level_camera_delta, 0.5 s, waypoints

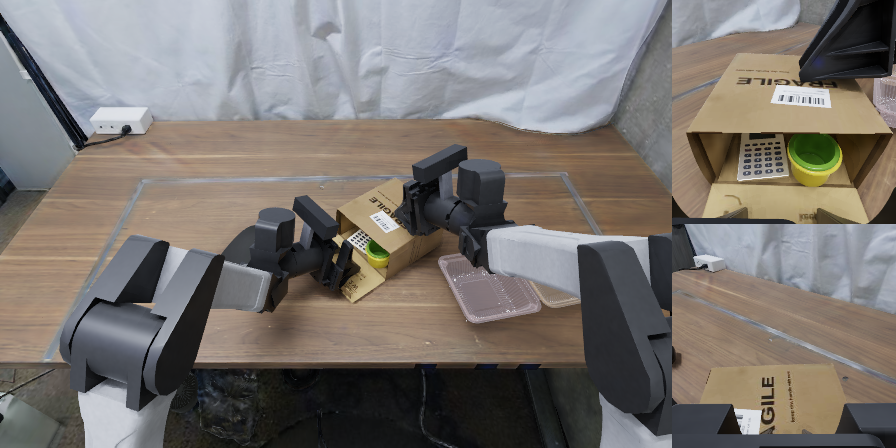R 125 541 542, -53 33 79, 83 -2 56, 25. L 10 621 488, 76 33 57, 61 -3 -79, 60. Camera 638, -1 73 69, 100 1 0

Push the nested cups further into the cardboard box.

R500513495494501498499 L505497508506501498501
